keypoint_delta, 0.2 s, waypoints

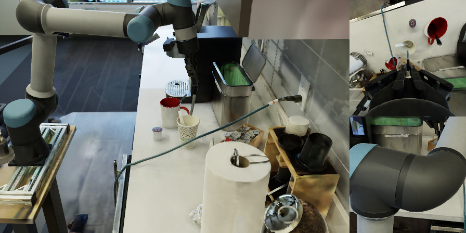R 73 521 1135, 21 97 -11, 16 8 98, 9. Camera 799, 0 51 86, 100 0 0

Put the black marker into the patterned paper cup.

R510600500495502508492500490
